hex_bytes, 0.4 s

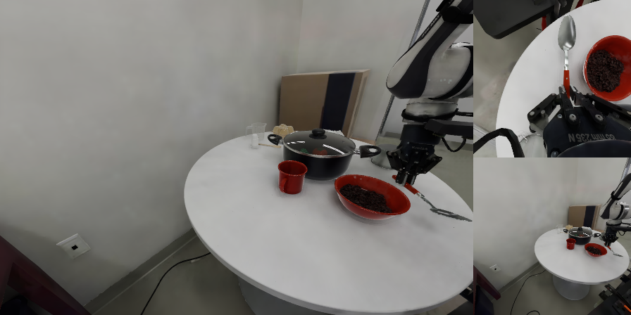R 465 318 381, -15 95 -27, -99 -13 11, 15. Camera 370, -3 47 88, 100 7 0

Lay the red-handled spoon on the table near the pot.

7CC80689F80B8117FAFF3
